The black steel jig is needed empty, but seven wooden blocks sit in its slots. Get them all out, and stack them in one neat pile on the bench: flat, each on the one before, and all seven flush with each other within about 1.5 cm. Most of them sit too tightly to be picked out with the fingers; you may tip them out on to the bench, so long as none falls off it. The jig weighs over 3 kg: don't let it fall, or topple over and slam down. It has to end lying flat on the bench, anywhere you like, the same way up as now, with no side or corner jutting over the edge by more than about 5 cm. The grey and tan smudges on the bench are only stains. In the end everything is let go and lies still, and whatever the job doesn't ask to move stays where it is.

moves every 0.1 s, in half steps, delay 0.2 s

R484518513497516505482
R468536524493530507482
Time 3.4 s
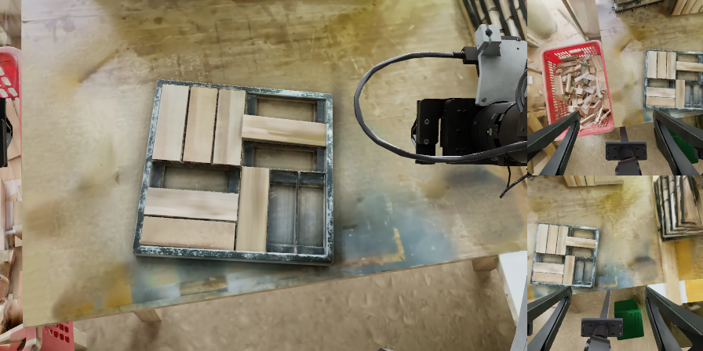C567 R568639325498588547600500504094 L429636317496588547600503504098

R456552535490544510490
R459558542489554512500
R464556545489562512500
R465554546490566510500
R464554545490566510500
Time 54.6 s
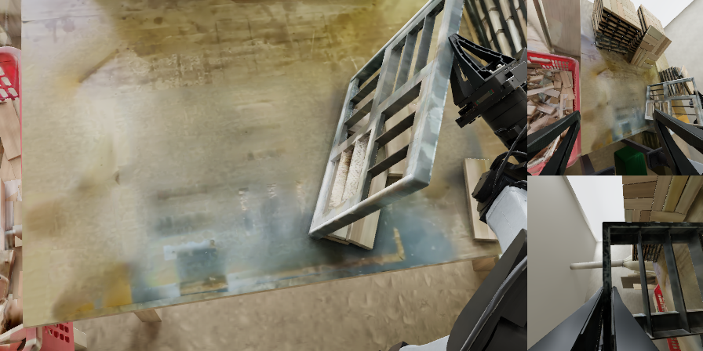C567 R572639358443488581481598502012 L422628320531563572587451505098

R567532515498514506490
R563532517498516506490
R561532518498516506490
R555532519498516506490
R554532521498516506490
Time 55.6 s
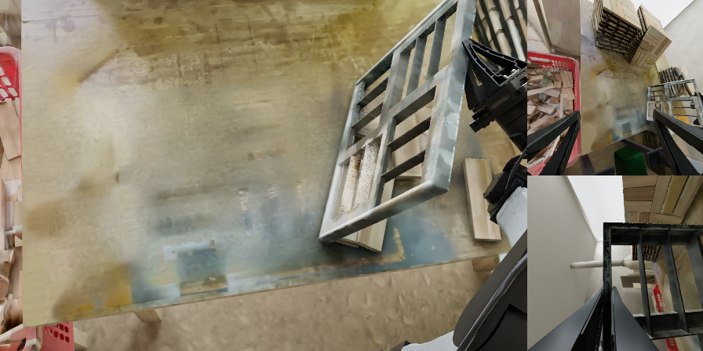C567 R577639357442487581482598503012 L422628320531563572587451505098

R525526517494514508490
R520526517494512508490
R517524517494512508490
R517524517494512505490
R516524516493510507490
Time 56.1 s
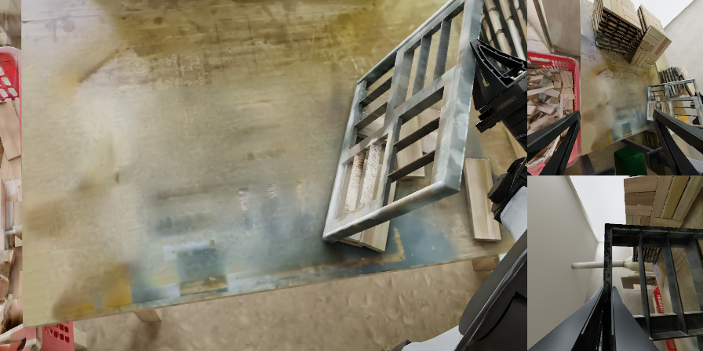C567 R580640357444485582482598505012 L422628320531563572587451505098

R512524514493510507490
R511524512493508507490
R509522511492508504490
R506522509492506504490
R503522507492504504490
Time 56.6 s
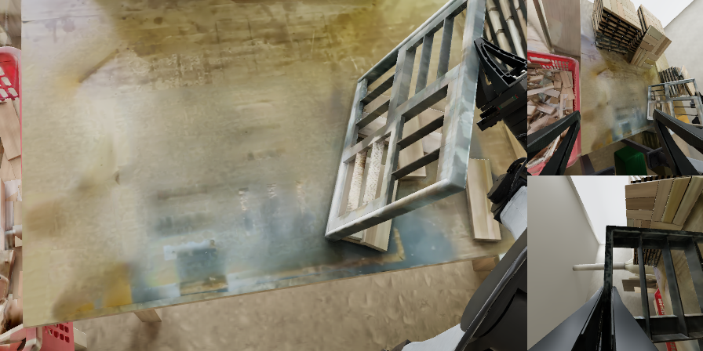C567 R581640358447485583481598506012 L422628320531563572587451505098

R499520504493502503490
R496520502493500503490
R493518500494498501490
R491518499494496501490
R490518498494494501490
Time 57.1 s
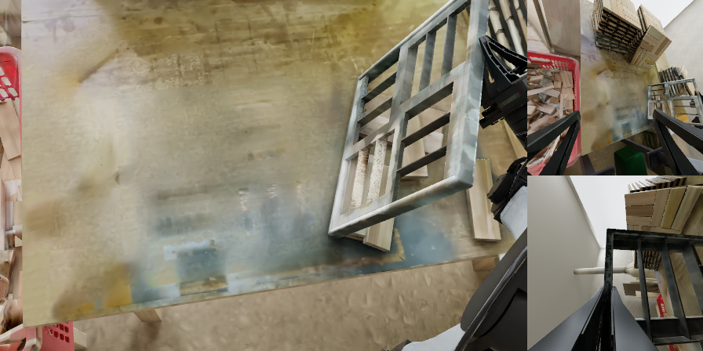C567 R583640359451484586480598506012 L422628320531563572587451505098

R490516498494494501490
R488516496494494501490
R488516496494494501490
R490518498494494501490
R491516496494494501490
R462508503495494504490
R433498509497492508490
R437498507497494508490
R419496507496492502490
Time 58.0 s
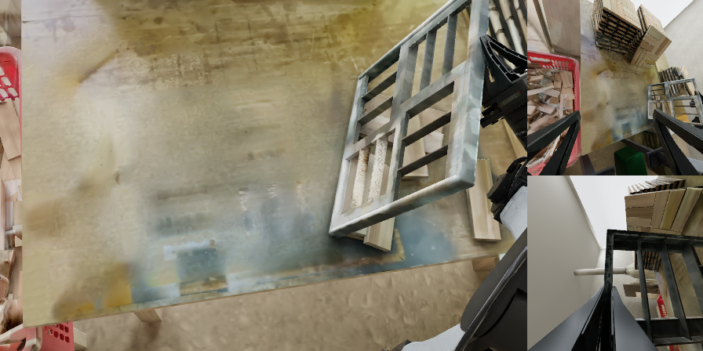C567 R580640361453483586478597507011 L422628320531563572587451505098

R411494506495490494490
R401494506493490493490
R387494509490488486490
R382496508489486480490
R388498507489484478490
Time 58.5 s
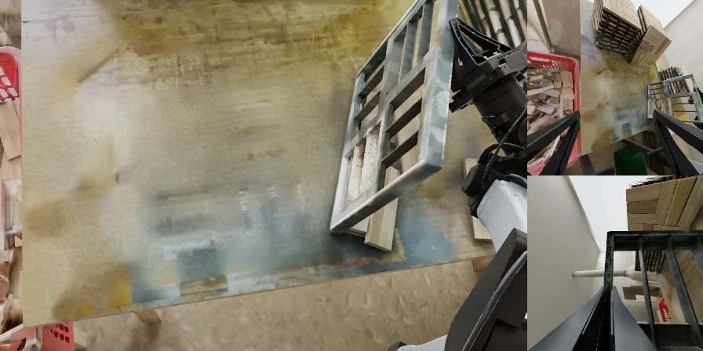C567 R569637364454487588483598506011 L422628320531563572587451505098

R388500507488482475490
R388502507488482475490
R392502505487482476490
R392504505486480478490
R390504504486480478490
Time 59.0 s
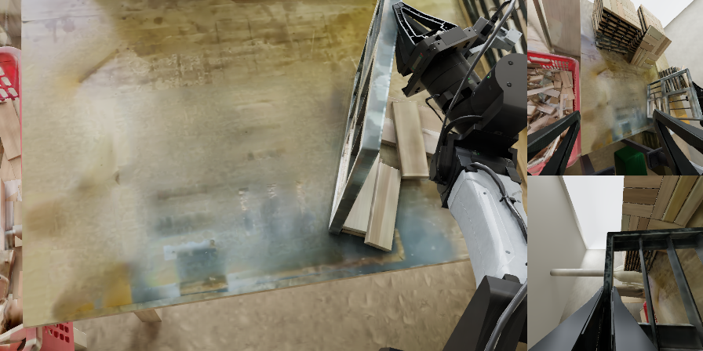C567 R549637369454503589506600500012 L422628320531563572587451505098

R396504503487480481490
R395506500488480482490
R391506499490478483490
R395504497489478488490
R394504495489478488490
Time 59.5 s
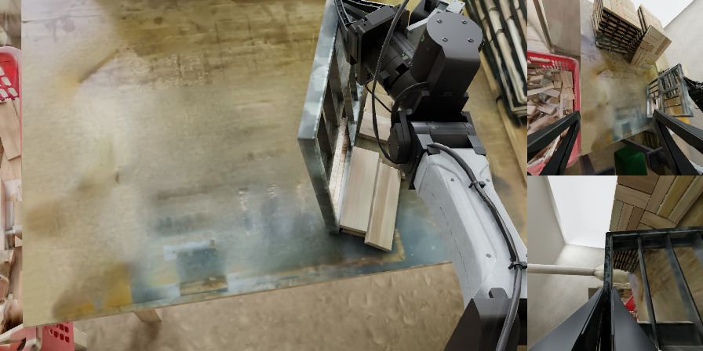C567 R534640372457519588527596493012 L422628320531563572587451505098

R393504493488478489490
R396500491490476493490
R394502492490476493490
R390500489490476493490
R392498491491476496490
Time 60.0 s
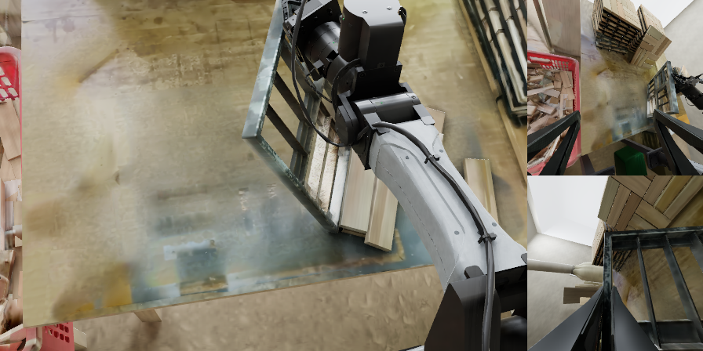C567 R519647375463534587548587487012 L422628320531563572587451505098

R392498488491476499490
R387494487493476500490
R385488486493476503490
R385484486495476504490
R384478485495476507490
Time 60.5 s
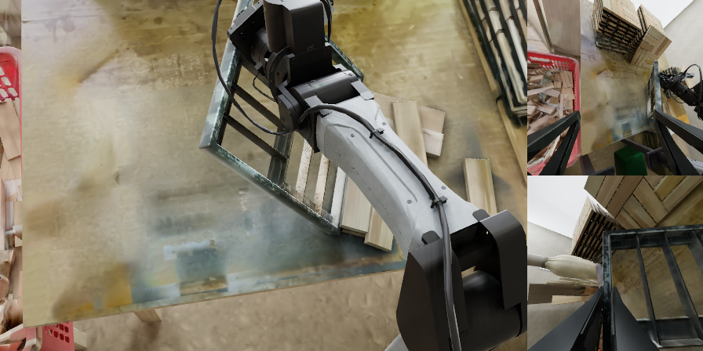C567 R503659377471551581570569481013 L422628320531563572587451505098

R381472485499476509490
R400448486503478519490
R398440485506478523490
R392432488508478523490
R378432493510478521490
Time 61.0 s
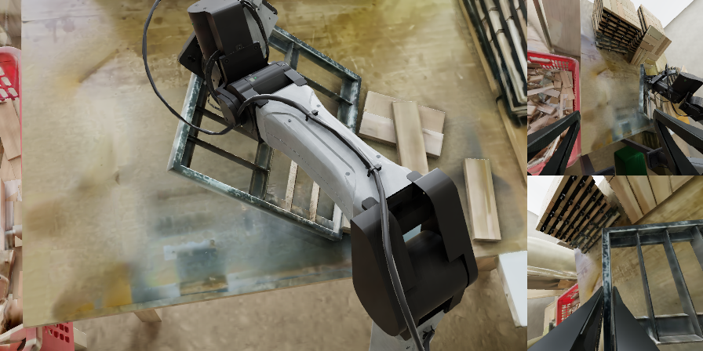C567 R492672374478563574582553480013 L422628320531563572587451505098

R386418496512478528490
R378416490514476529490
R393392493517478539490
R402378500521482544490
R411366506523484550490
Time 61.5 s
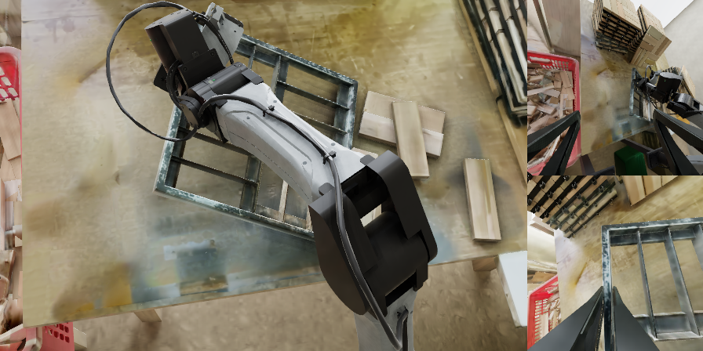C567 R485683372486572568591537480012 L422628320531563572587451505098

R416360512524486553490
R418358513524486553490
R418358513524486553490
R418362513524486553490
R419368514525486552490
